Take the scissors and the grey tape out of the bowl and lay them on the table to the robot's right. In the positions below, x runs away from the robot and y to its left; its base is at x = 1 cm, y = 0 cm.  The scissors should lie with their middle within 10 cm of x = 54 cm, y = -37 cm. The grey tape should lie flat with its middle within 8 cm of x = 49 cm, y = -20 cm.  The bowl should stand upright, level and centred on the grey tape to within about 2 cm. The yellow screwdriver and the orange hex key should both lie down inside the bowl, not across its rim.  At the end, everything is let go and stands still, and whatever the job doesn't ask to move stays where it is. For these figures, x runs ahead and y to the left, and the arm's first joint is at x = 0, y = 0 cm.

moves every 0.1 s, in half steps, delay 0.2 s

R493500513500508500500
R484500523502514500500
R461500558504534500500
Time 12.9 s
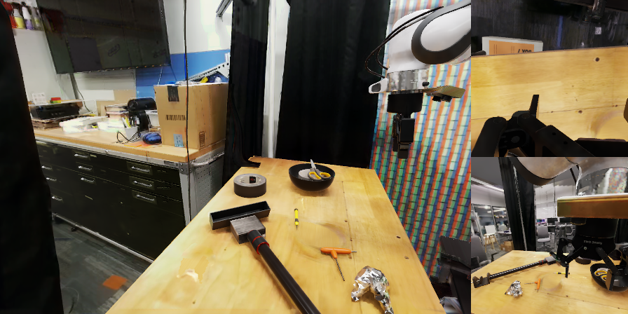C519 R608556400502599489457491410088e675445320

R441498587504550500500
R422498615504566500500
R411502634504574498500
R406506645504578496500
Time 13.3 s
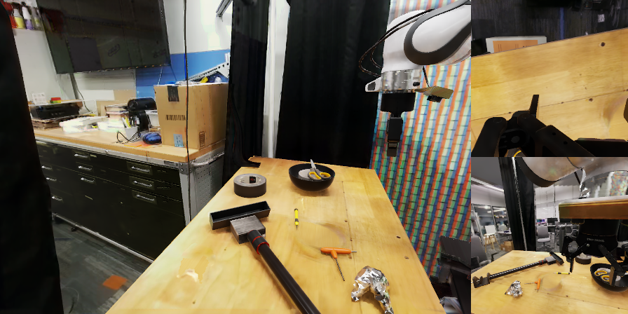C519 R601555410498600492437493423088e668445326

R404508649504578496500
R402508649503578494500
R402506649505580494500
R402510649503580494500
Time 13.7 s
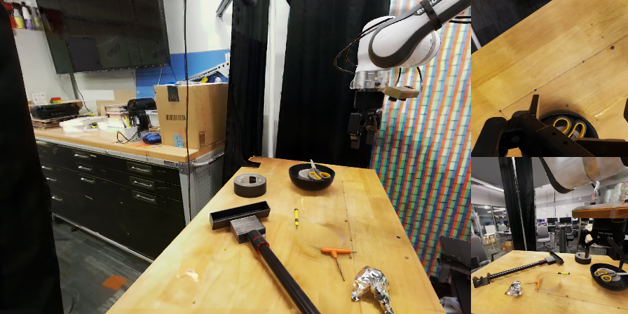C519 R590556427497600496414495448088e655447336

R404516649503580494500
R417538638501570494500
R430558626499562492500
R454566596497540494500
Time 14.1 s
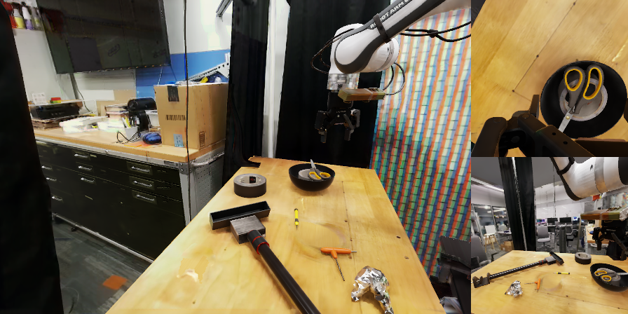C519 R577557446497600501401497485088e640453348

R472564571496524494500
R484540544496512496500
R490516527496508498500
R493498517496506500500
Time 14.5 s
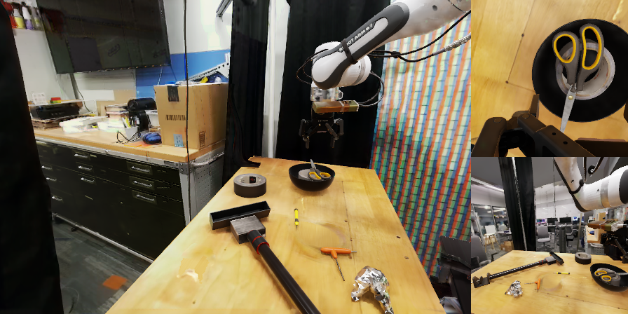C519 R572568457500600501400500500088e630461357

R495490508
R496490504
R498492502
R498496502
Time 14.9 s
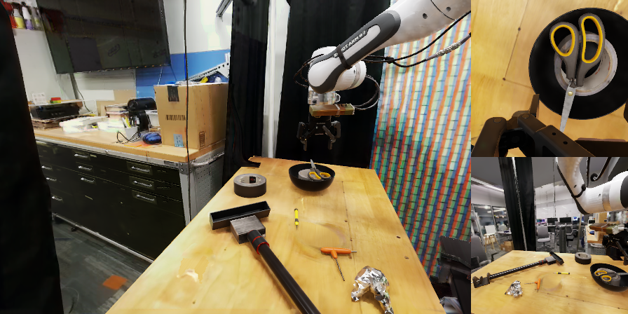C519 R571568459500600501400500501088e628463359

hold
hold
hold
hold
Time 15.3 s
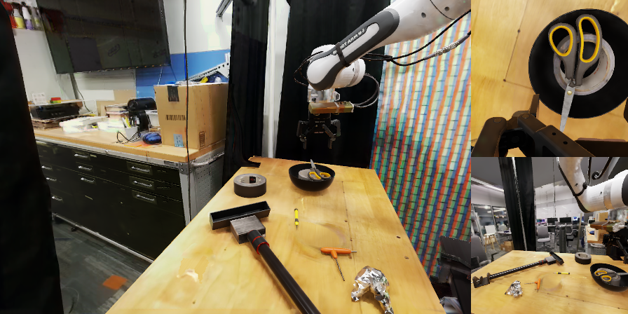C519 R571568459500600500400500503088e628464360

hold
hold
hold
R500516500500502500487
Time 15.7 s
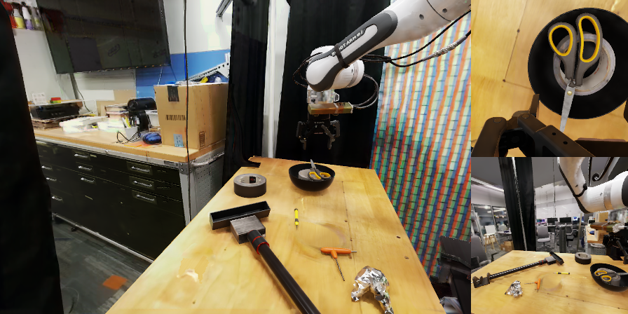C519 R571568459500600500400500503088e627464360

R498534500500504500487
R494574503500504500475
R492608505502506500485
R493612507504504502486
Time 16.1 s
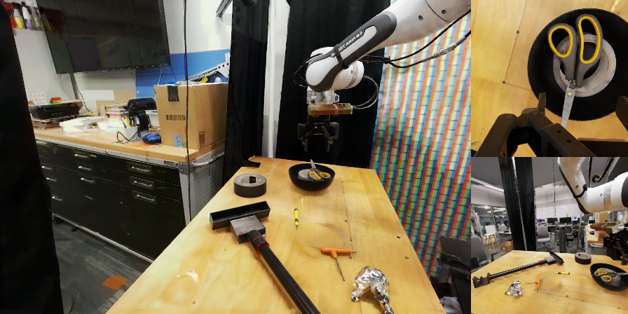C519 R571572459501600498400501504070e626467362

R494604504
R496572502
R496542500
R498518500
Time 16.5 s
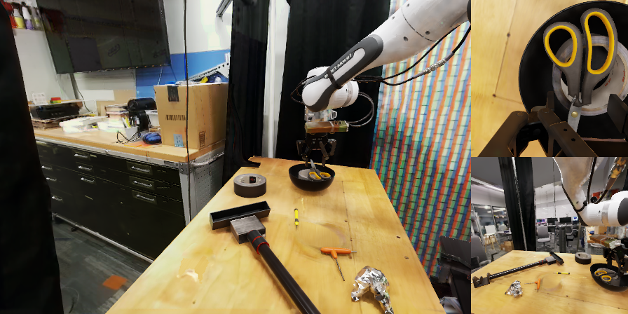C519 R570587460502600498400502506060e622471365

R498504500
hold
hold
R496500496
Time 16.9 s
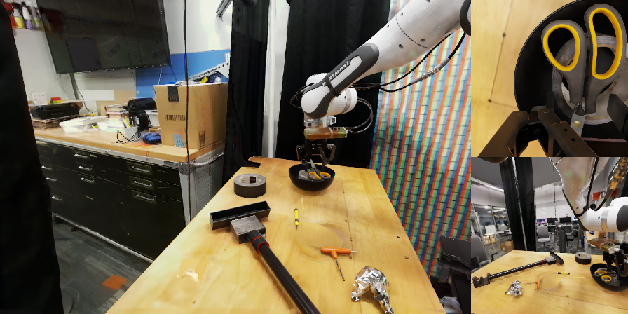C519 R571589460502600498400502507060e621472366

R496500496
R497502494502498504460
R501500494500498502460
R503498494500498502460
R503496494500498500460
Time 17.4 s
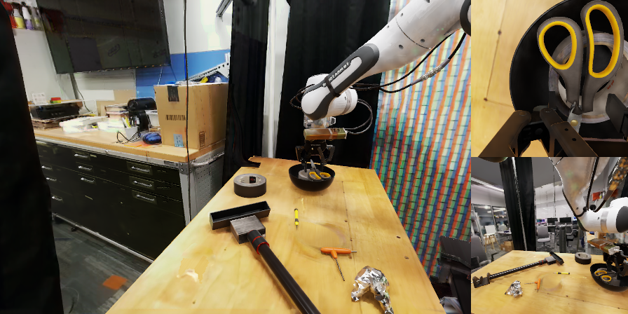C519 R570589461500600500400500506042e622472366

R503498494500498500464
R502498496500498500465
R502498496500498500465
R502500498500498498465
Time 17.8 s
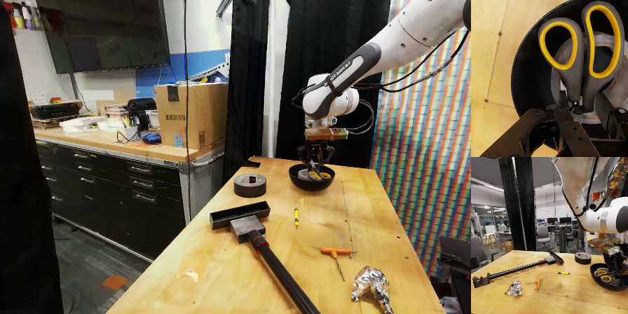C519 R570589460500600500400500506035e622471365

hold
hold
hold
hold
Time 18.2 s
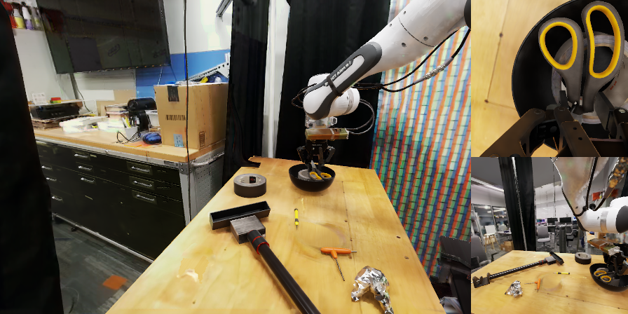C519 R570589460499600500400499506035e623471365

R500490500
R500480500
R500456500
R502432500
R504428500
R504432502
R504454504
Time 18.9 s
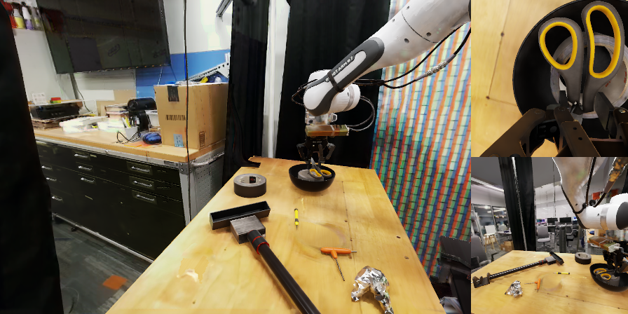C519 R569583459499600500400499505035e624469364

R504476506
R504490506
R504496506
R504496506
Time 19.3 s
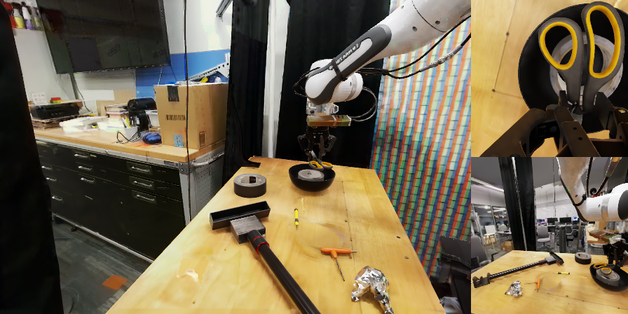C519 R570578459498600500400498504035e626467362

R503496508
R501496508
R499496508
R497498508
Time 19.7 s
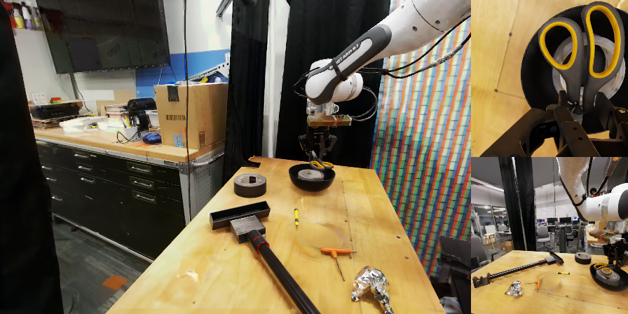C519 R570577459500600500400500504035e626467362

R497502506
R497506506
R498506504
R498504502
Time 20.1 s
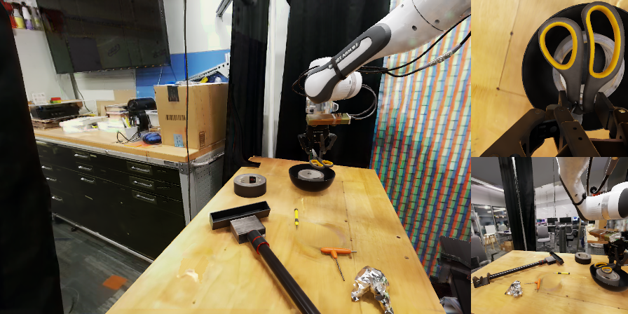C519 R570577460500600500400500505035e625467362

R500502502
hold
hold
hold
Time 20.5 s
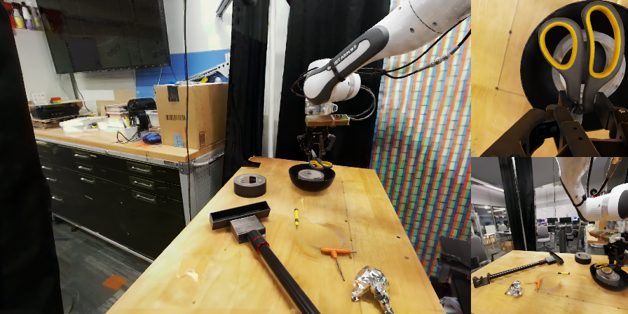C519 R570577460501600500400501505035e625467363

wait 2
R518498502
R535498509
R582500521
R623500532
R660500537
R676498537
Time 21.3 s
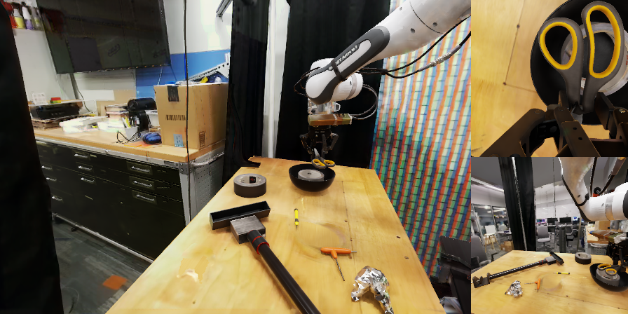C519 R581578465503600500400502507035e628467364

R659526529501496506490
R632556521501496508490
R577598505501496508490
R530628495501496508490
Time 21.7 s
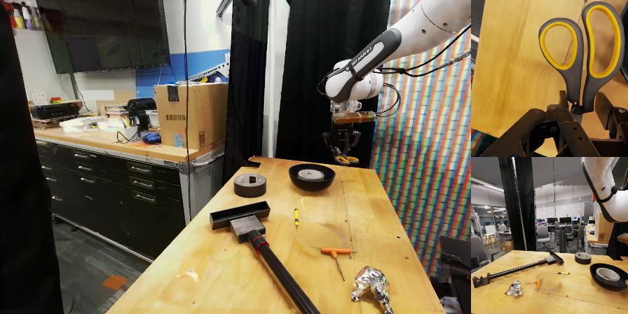C519 R604580472504600499400504508035e632467367

R497624492503496508490
R485610493503496508490
R488576497505496508490
R492546503505496508490
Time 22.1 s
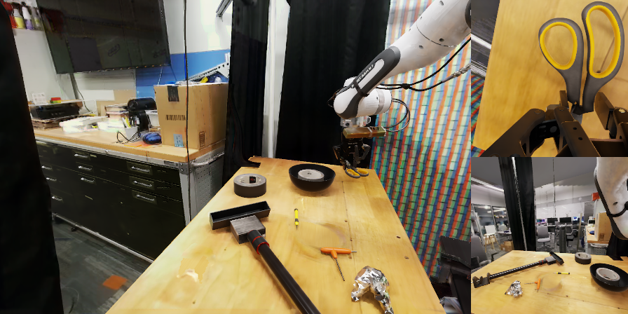C519 R609597471503600498400504507035e632470371

R496520504503498508490
R496506502503498508490
R494500503503498510525
R494500503503498510525
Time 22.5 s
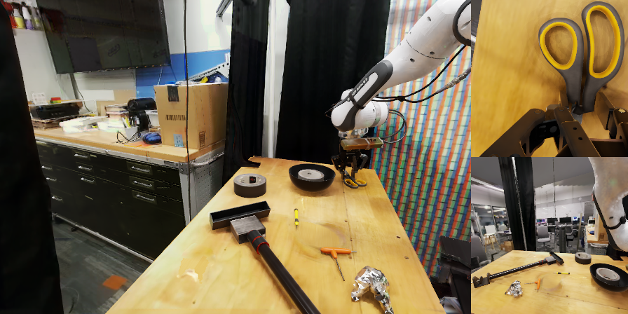C519 R609602471504600498400504506035e630474374

R494500503503498510525
R494500503503498508517
R496500500503498506508
hold
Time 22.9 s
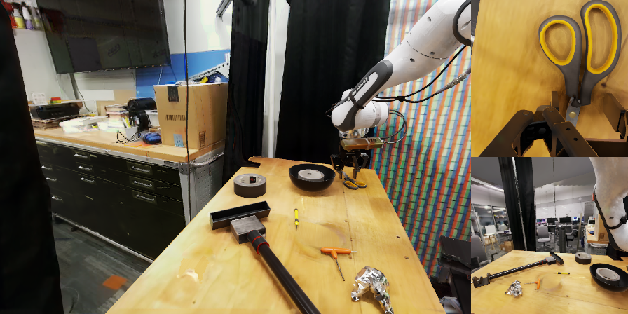C519 R608603472502600499400502506060e630474374

R499500494
R501500492
R501500492
R501498494
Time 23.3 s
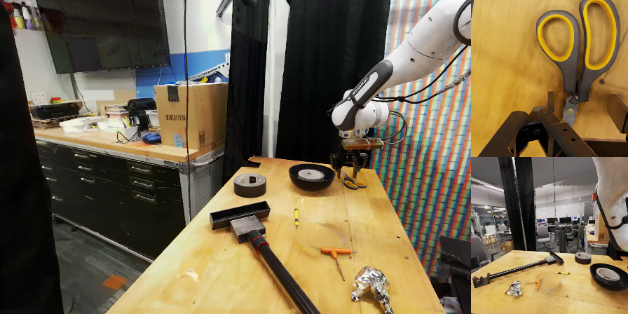C519 R608603472500600500400500505060e631474374

R502498496
hold
hold
hold
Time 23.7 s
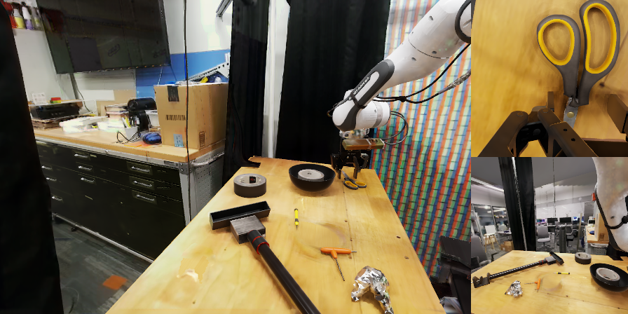C519 R608603471500600500400500506060e631473374

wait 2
R500486502
R500470502
R500428500
R502392498
R487362489498500498492
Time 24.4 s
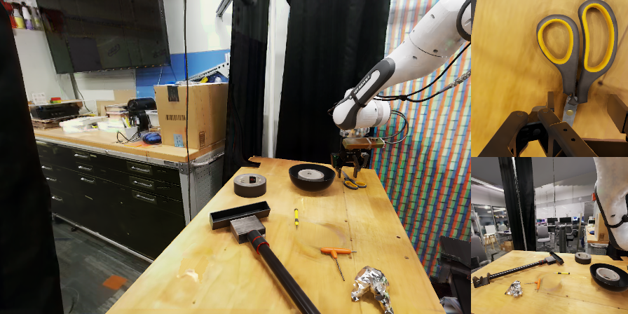C519 R607598472499600501400499506060e633470371

R472348480496500496492
R429378466496502494489
R394416457496504494495
R368460453497504492492
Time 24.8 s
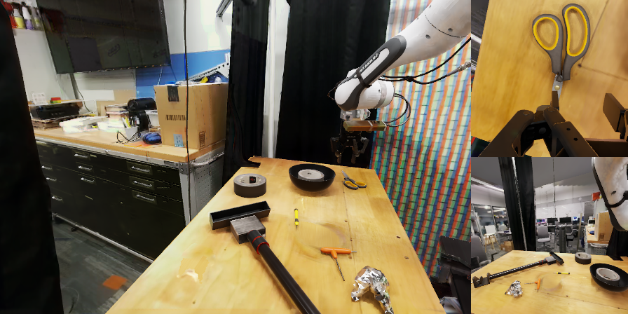C519 R601578470496600501400496504049e634464365

R356488456497504490500
R354502460497504490493
R355504466497504488500
R359518474499504488492
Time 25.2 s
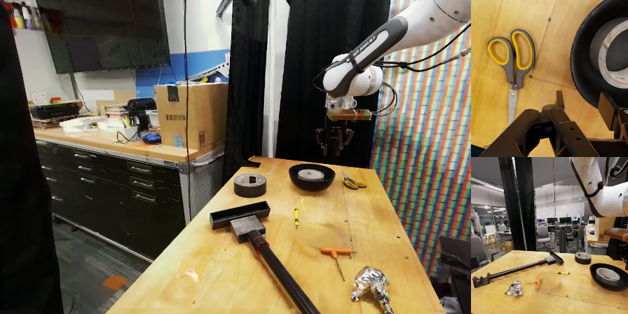C519 R578574460495600500400495504041e630463361

R364532480499504488500
R401548492499506490500
R436560503499506490500
R473548514499506490500
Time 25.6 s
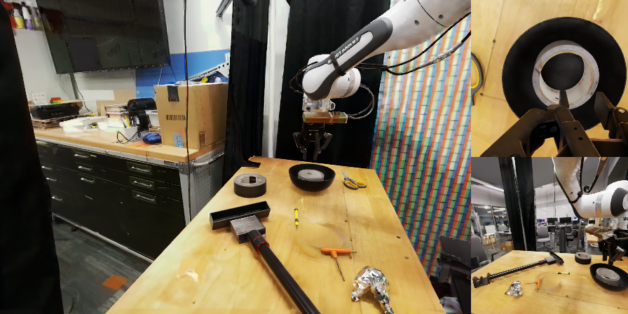C519 R559576454496600500400496503035e624466360

R490530521501506492500
R494514523501504494500
R494504521501504494500
R496502520501504494500
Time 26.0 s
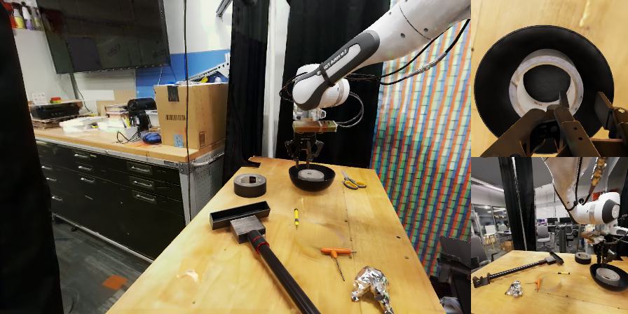C519 R556581454498600499400498504035e620470362

R498506518501504494500
R499508514501504494500
R501506510499502494500
R500504504
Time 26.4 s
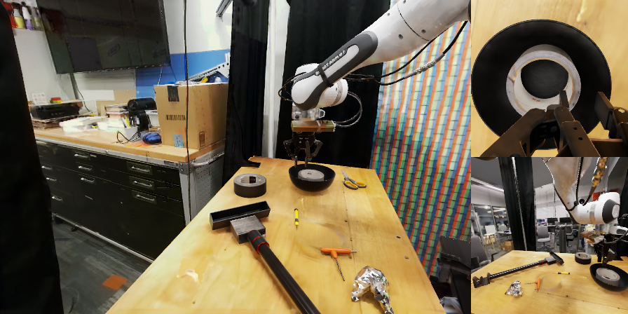C519 R556581456498600500400498505035e619471362

hold
hold
R502496498
R502496496
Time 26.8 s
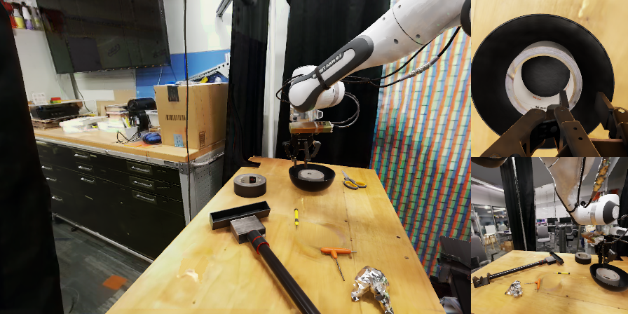C519 R556582456500600500400500505035e618473363

R502498496
R502498496
R502498496
R502498496
R502498496
R502498496
R502498496
R502498496
R502498496
R502498496
R502498496
R502498496
R502500496
R502500496
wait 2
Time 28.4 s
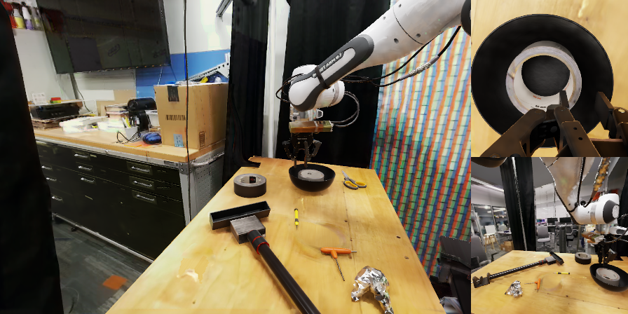C519 R556581456500600500400500505035e618473363

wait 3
R498512500
R498524500
R496546498
R492564503
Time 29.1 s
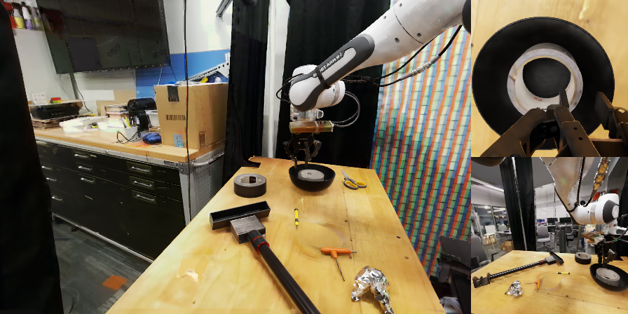C519 R556582455501600499400501505035e618473363

R491570507
R487568509
R485552511
R485538511
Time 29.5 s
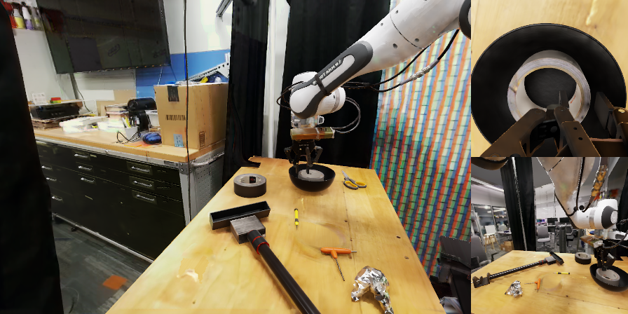C519 R557589454502600499400502505035e617474364

R483524511503502506500
R483516511503502506500
R483512511503502506466
R485512509503502506466
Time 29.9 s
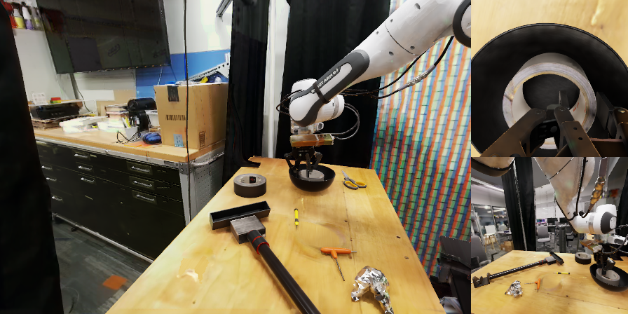C519 R557592454503600499400503505033e616476364

R485512509503502506469
R485514509501502506479
R489514507500502504488
R491512507500500504488
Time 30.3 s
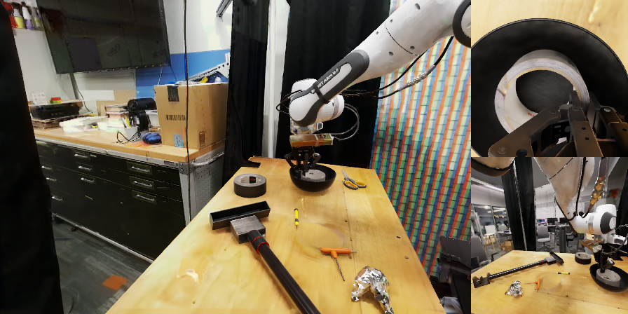C519 R557592455502600500400502505012e616476364

R492512505500500502488
R492512505
R492512505
R492512505
R492512505
R492496505
R492478505
R492432505
R492388505
R496372502
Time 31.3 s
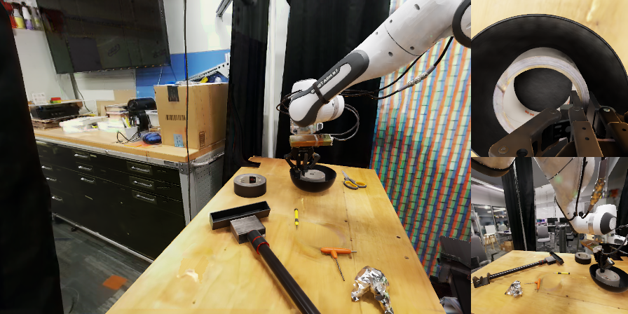C519 R555591456500600501400500506012e617475364

R504372498
R510408495
R513444493
R514470495497500494490
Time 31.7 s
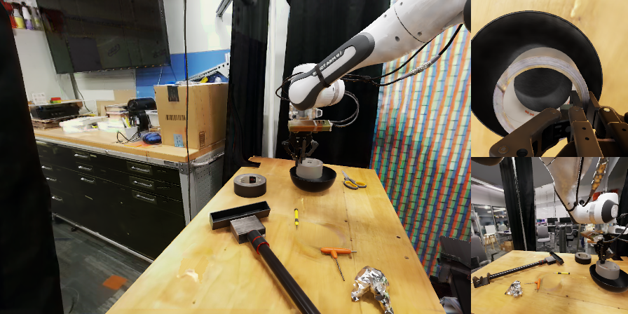C519 R554576456497600501400497506012e619472362

R514482497499500492490
R514484497499500492490
R514484497499500494490
R512484499
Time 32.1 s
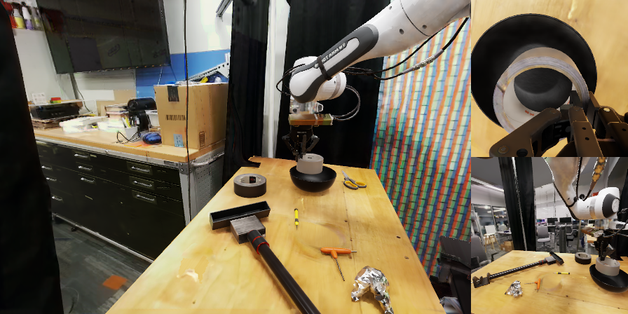C519 R554575456498600500400498506012e620470362

R508484499
R504486500
R502492500
hold
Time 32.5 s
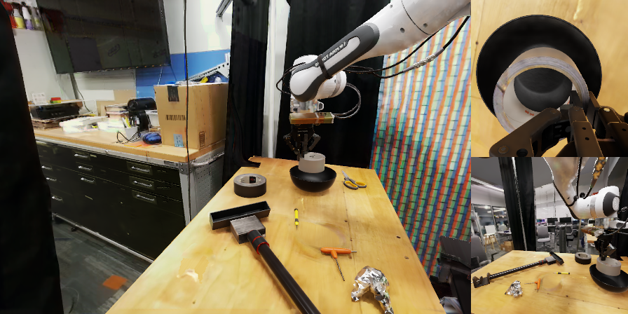C519 R555573456500600500400500506012e620470361

hold
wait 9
R511502487
R522502472
R553500437
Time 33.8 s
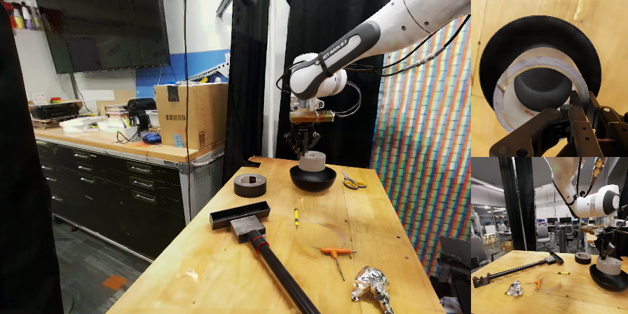C519 R556573455500600500400500506012e621469360

R578494403
R602486373
R618482349
R616504350
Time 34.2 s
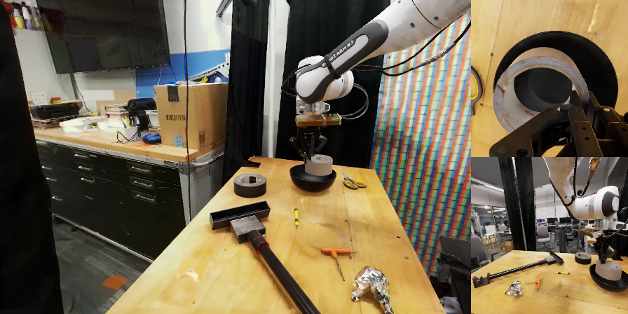C519 R566576445503600499400503506012e627462354

R608528354503500506490
R573568393503500506490
R543600434503500506490
R515598469503498506490
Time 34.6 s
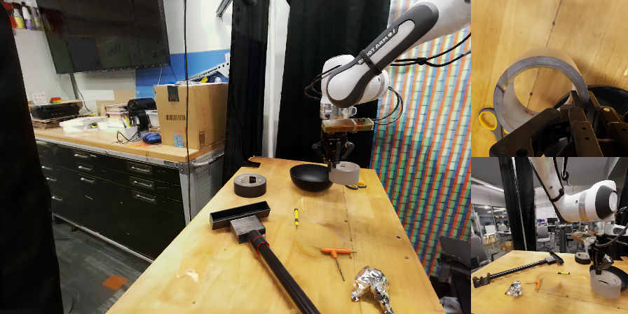C519 R579579429502600499400503506012e635454347

R499588490503498506490
R490562501503498506490
R486540505503498506490
R487518507503498506490
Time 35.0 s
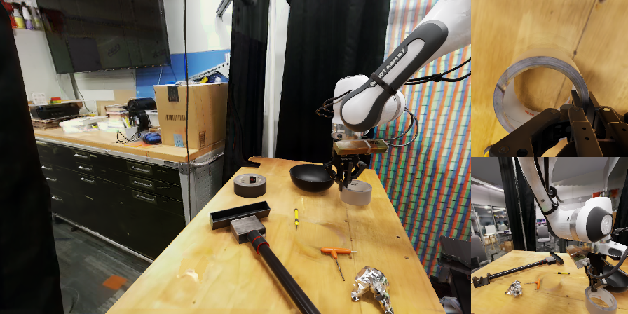C519 R583594424503600499400503507012e634455348

R487506507503498508490
R489506507503498508522
R489506507501498508522
R490506505501498506522
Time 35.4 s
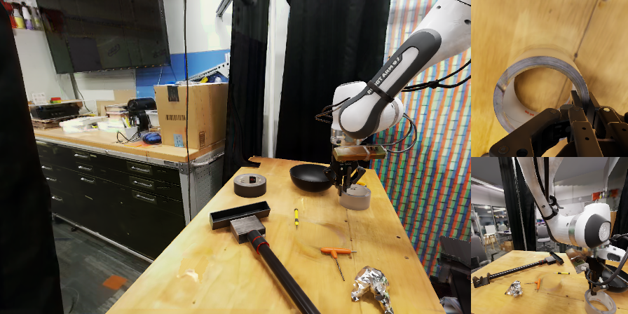C519 R582595424503600500400503507017e632456348

R490506505501498506512
R492504505
R496504504
R498502502
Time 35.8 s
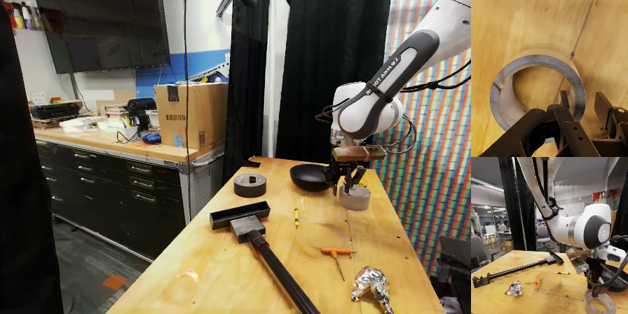C519 R581596425501600500400501506034e632456349

hold
hold
hold
hold
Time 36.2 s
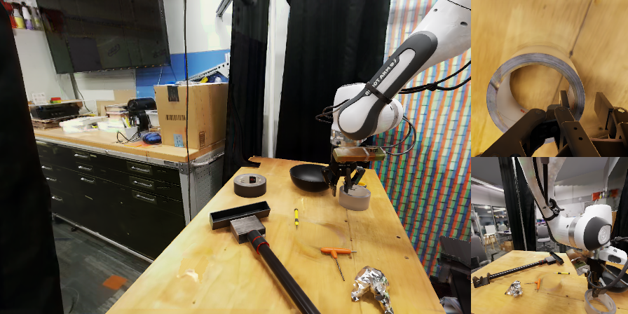C519 R581596425500600500400500506034e632456349

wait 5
R500482500
R500464500
R494420503499488494500
R492378505499478488500
R458370524500462480500
R423378543502454476500
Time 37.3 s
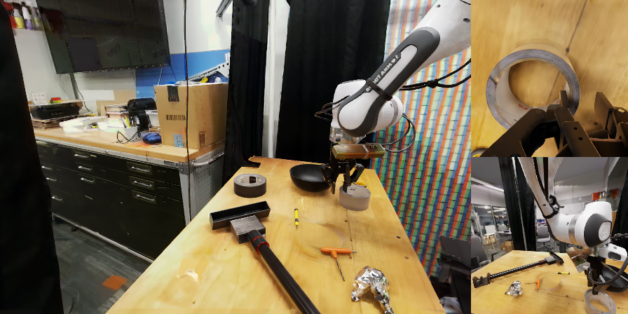C519 R579587426502600500400502499034e634455348

R391418563504450474500
R370460577504452472500
R363506592505452469500
R360536602509452467500
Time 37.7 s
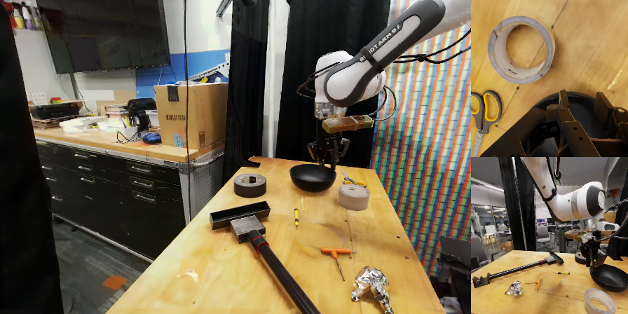C519 R566572431507600503403507479034e631457348

R397558589508464471500
R434566572506476477500
R470548549505486484500
R491522533503492488500
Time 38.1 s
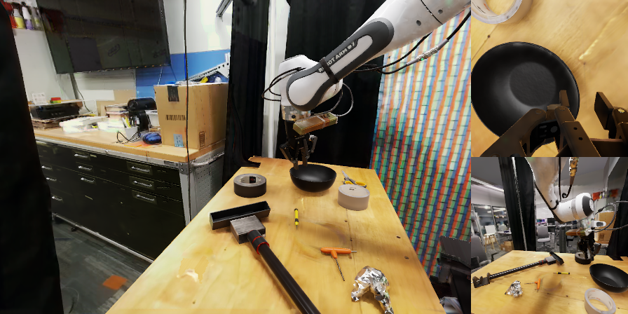C519 R548580442516598508410517460034e617468355

R502498524503496490500
R506486518503498492500
R509486513503498492500
R509490511503498492500
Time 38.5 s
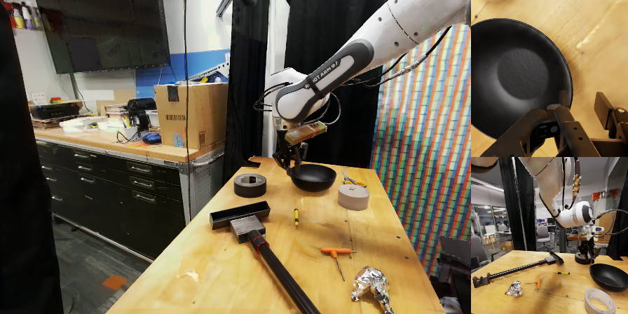C519 R546582444517598508411519459034e613473357

R509494507501498492500
R504500506
R500502504
R498504502
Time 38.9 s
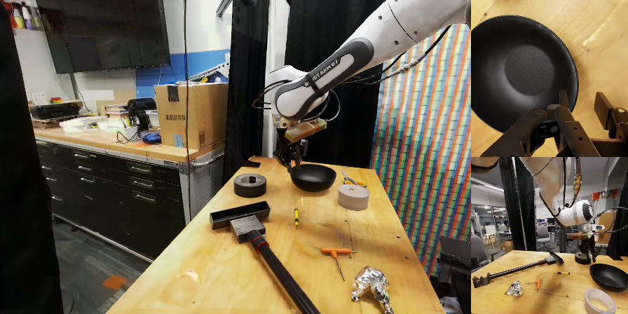C519 R548580445520598509412522458034e612474357

hold
hold
hold
hold
